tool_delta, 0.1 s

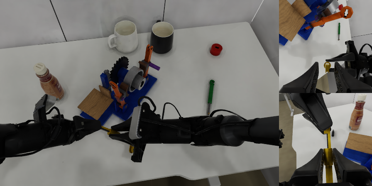R -62 551 203, -91 39 12, 14 3 99, 16. L -117 523 208, 74 56 38, 62 -78 -6, 28. Camera 687, 0 86 50, 100 0 0

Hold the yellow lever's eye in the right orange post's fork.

R500500500500500500484 L499501507499500499499
